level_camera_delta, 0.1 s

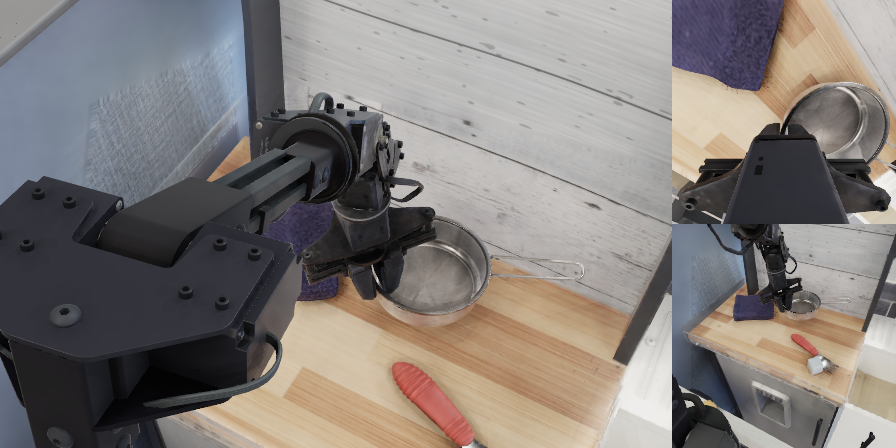R 29 545 378, 13 99 2, 93 -13 33, 6. Camera 606, 0 78 62, 100 0 0

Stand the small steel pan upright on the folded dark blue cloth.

R500495502501500500494
